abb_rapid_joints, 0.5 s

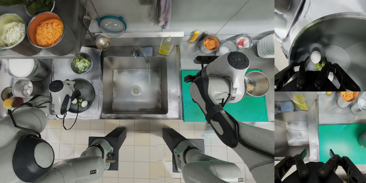R joints 3 -12 -2 -140 0 128 0, 456 -302 240, 0 1 -100, 0 -100 -1, 88. L joints 9 10 17 -151 31 155 -44, 351 523 49, -14 23 -96, 63 -73 -26, 60. Camera 299 0 1018, 12 5 -99, 1 -100 -5
T_ROB_R: MoveAbsJ [2.7,-12.0,-2.2,-140.4,0.0,127.7,0.5], vmax, fine, tool0;
T_ROB_R: g_MoveTo 87.8;
T_ROB_L: MoveAbsJ [9.1,10.1,16.7,-151.0,31.3,155.1,-43.8], vmax, fine, tool0;
T_ROB_L: g_MoveTo 60.0;

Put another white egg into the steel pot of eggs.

T_ROB_R: g_MoveTo 87.7;
T_ROB_L: MoveAbsJ [9.4,12.7,17.3,-150.8,32.2,158.4,-44.5], vmax, fine, tool0;
T_ROB_L: g_MoveTo 59.6;
